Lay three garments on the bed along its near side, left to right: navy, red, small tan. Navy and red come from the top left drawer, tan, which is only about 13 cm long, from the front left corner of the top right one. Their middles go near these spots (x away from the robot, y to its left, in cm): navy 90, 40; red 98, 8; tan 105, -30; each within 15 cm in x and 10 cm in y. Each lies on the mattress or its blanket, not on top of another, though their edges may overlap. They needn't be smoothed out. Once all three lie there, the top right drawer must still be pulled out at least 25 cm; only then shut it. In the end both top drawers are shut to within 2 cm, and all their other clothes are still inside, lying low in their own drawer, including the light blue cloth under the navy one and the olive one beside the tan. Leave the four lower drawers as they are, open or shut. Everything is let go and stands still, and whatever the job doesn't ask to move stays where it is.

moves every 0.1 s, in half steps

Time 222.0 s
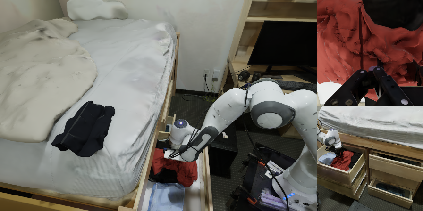C540 R520738397492600502402492515041e598589364

R531302493501500506490
R539296490500500508490
R542298487500502508490
R542330487
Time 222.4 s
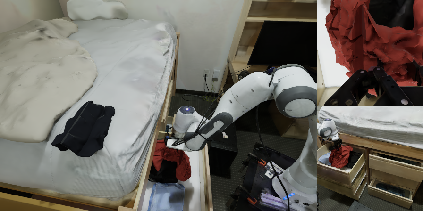C540 R521712397486599503402486516041e610573360

R541360489499500504490
R535410492
R529450494
R524476497
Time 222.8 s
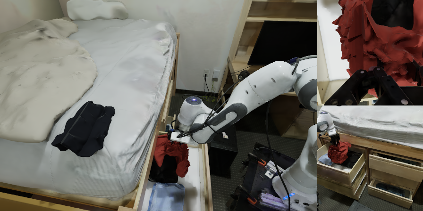C540 R524699396484599503403483516041e619565356

R516486501
R511486502
R507482505
R505482503
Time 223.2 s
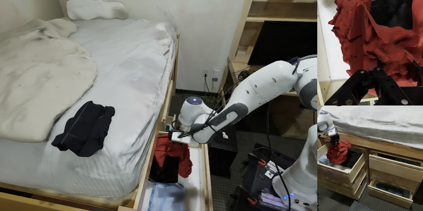C540 R525700396484599502403484516041e619564356

R505484503
R504488501
R504494499
hold
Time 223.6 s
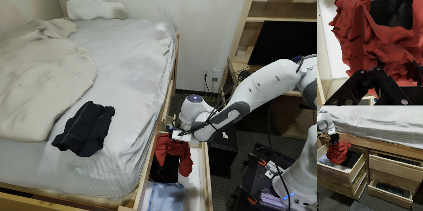C540 R526697396484599502402484516041e621563356

hold
R500504500
R498504500
R496502501
R496502501
R496502501
R496502501
R497502503
R500478502502502502490
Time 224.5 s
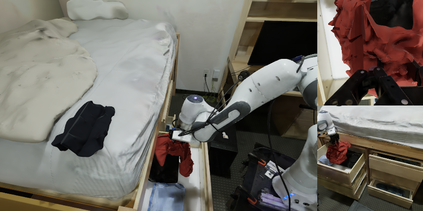C540 R526697396485599502402485516041e622563355

R502452502503504503490
R510402500504506509490
R520356498503510512490
R533322493503512514490
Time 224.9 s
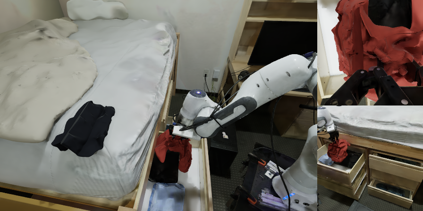C540 R525686397480598504404480517041e628559353

R543306489503514516490
R548302486503514516490
R552308483503516516490
R550314485505516513490
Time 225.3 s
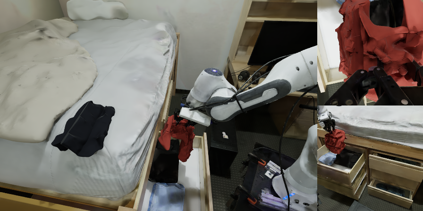C540 R528656396471596506407471521041e647551346

R546318488505516513490
R538320494505514513490
R530320498505514513490
R519318504505514513490
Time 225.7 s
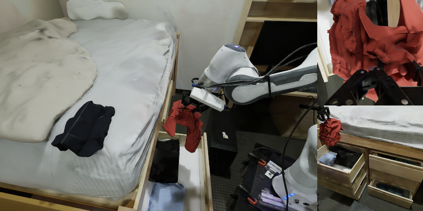C540 R533632394465593509410464524041e663549340

R508314510505514513490
R497314515507514513490
R489316517506514511490
R476318520506514511490
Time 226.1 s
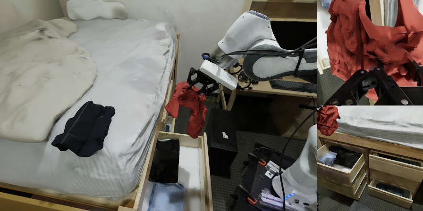C540 R535600395457589513415455527041e671550337

R464318524506516511490
R439328538507516513490
R414336549507516513490
R377368566505514513490
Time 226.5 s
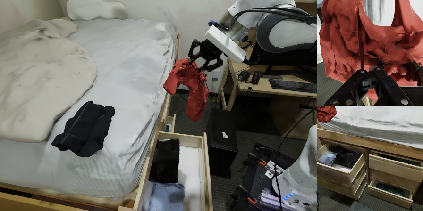C540 R530574397450585518420447529041e668550337

R345394579505514513490
R317434589505512513490
R299460595504512511490
R292484598504512511490
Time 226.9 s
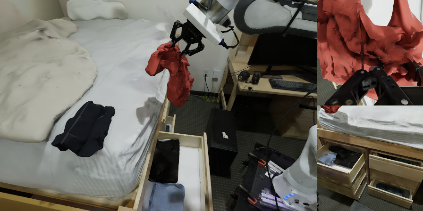C540 R510563406445581521425441529041e649551345

R288494599507512513490
R296512595507510515490
R305526591508510519490
R325546581509508521490
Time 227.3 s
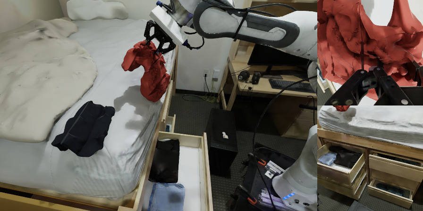C540 R485566417441577524428437529041e626560355

R342562573509508521490
R362574563509506521490
R379582555506506519490
R392584548506506519490
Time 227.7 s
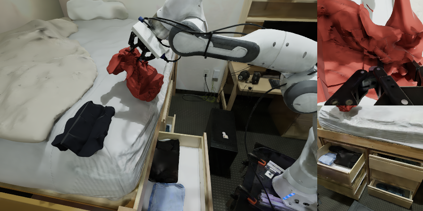C540 R467577425436572527434430527041e613571361

R403582544506506519490
R414576537506506517490
R423572533506504517490
R431566529505504515490
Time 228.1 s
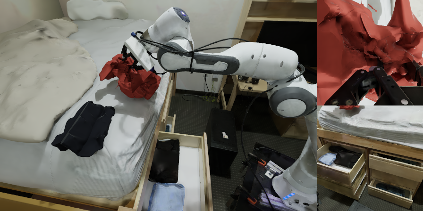C540 R458587429432567529438426526041e607577363

R436564526505504515490
R442560523505504513490
R443558521503504514490
R456542516503504512490
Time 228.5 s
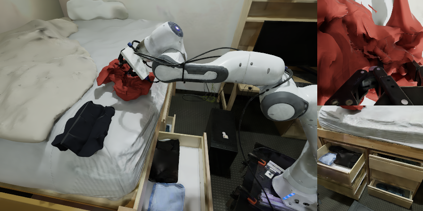C540 R451596432429563530441423524041e603583365

R466526512502504510490
R475512507502504508490
R480504504501504506490
R482504504499504506490
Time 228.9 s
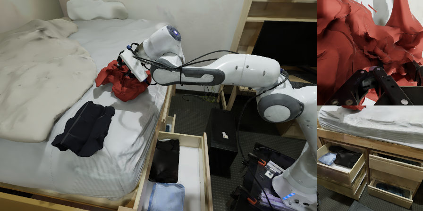C540 R449598433428562531443422524041e601585366

R484508503499504504490
R484510503
R488510503
R492504500
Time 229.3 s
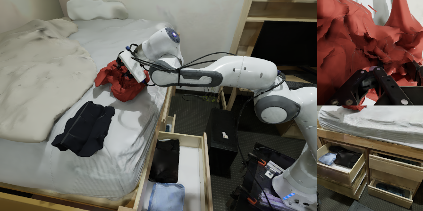C540 R448599434427561531444421525041e600587366

R496500499
R500496498
R502498498
hold
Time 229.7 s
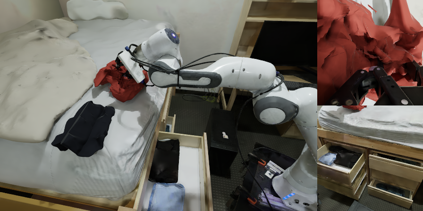C540 R447599433427560532445420525041e600588366

hold
hold
hold
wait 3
R504500499500500500529
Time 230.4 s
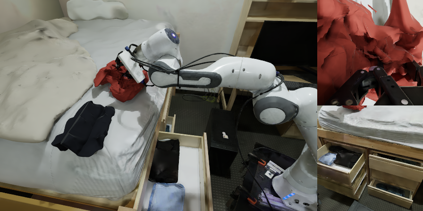C540 R447599433427560532445420525041e600588366

R506500499500500500529
R506498499500500500529
R508500498500500500521
R509500496500500498512
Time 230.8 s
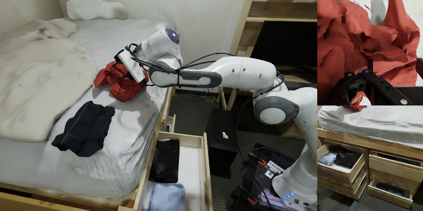C540 R447598433427560532445420524067e600588366

R511500496
R526490488
R543478482
R570456466509488494500
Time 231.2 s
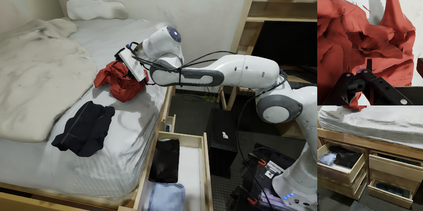C540 R448596433426559532446420524070e601586366

R594440453520476489500
R600444443533458481500
R597454436544446474500
R585470437549436473500
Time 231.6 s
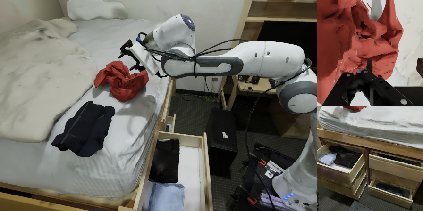C540 R459583428425559530438421500070e613571362

R571484440551432473500
R560494444551430473500
R553496450553430472500
R549494451553430472500
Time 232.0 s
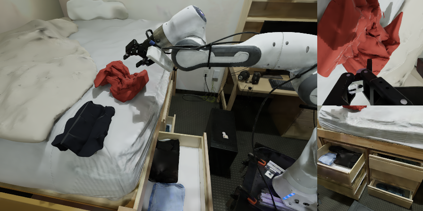C540 R466580422424561523435432464070e621565361

R547488451553430472500
R547484451553430472500
R547482453553430472500
R545480453553430472500
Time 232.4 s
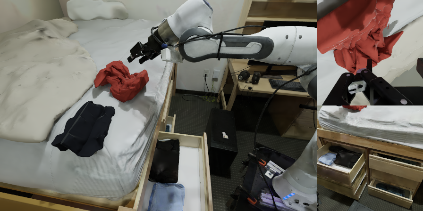C540 R471577417426565516445456429070e625562360

R544480456554428474500
R540478459552430474500
R537476461548432477500
R528476467541442481500
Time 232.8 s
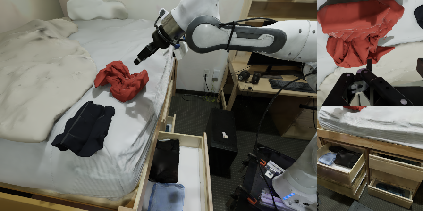C540 R477574410431572512470487405070e629560358

R523480475533450485500
R515486483520466489500
R509492492513478493500
R503496497505486497500
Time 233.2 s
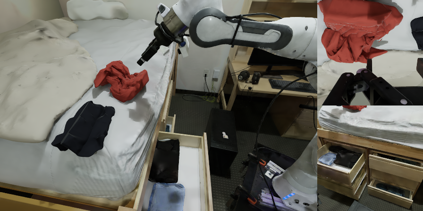C540 R479572408433574510483498401070e629559358

R502498500503490497500
R502498500503490497500
R502498498502490498500
R500496500502492500500
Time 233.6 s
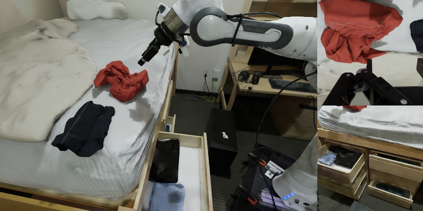C540 R480572408434575509486500401070e630559358

hold
R496500499
R493502497
R493502497
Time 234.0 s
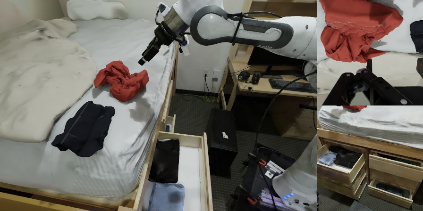C540 R480571408434575509488501401070e630559358

R496500499
hold
hold
hold
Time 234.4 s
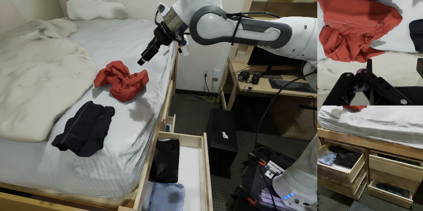C540 R480571408433574508488500401070e629560359

hold
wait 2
R525512503500502498460
R548524504499504496460
R594548510498508492460
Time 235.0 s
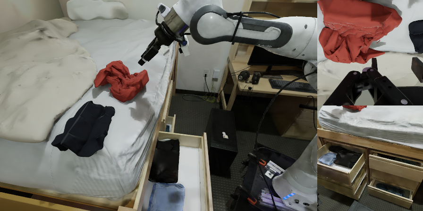C540 R481573408434575506489498401051e631559358

R636566512499510488460
R671578514501512485460
R693586513503514485464
R703592513505516487474
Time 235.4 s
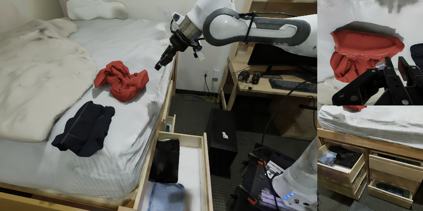C540 R500582411440580506486497401011e643553351

R707596510505518487484
R705600509505518487494
R702602507503516487500
R692610508503514487500
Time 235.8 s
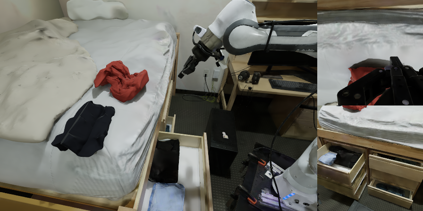C540 R526595414448585508480497402000e657550338

R682618508504512489500
R666632503503510487500
R651642500503508487500
R632654496503504487500
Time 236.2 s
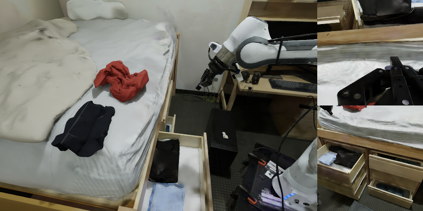C540 R548614415456589509477498403000e666550330

R618662497503502487500
R607668495503500487500
R599670495503500487500
R595670496503498485500
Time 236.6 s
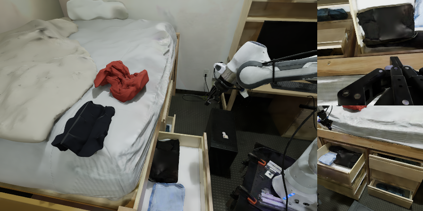C540 R563639414464593506478498402000e668550329

R591668497503498485500
R586668500503498485500
R585670504503496485500
R585672504502496483500
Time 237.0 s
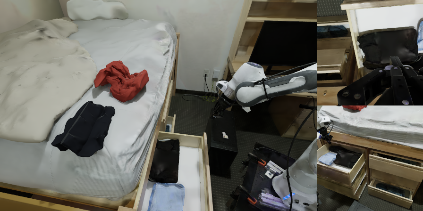C540 R576664413472596504480498402000e665550333

R583674505502496483500
R583674505502496483500
R581674505502496483500
R571674505501496485500
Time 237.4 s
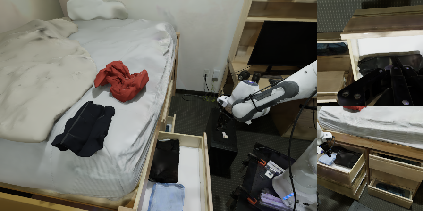C540 R588689413480598502482499402000e656550345

R560672505501496485500
R540668506502496489500
R524664507504496491500
R504656509505496495500
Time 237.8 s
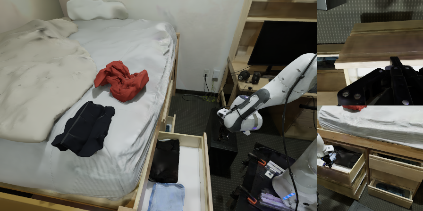C540 R595713412485599501483498401000e642556362

R491650514505498495500
R485648517
R484648520
R478634519
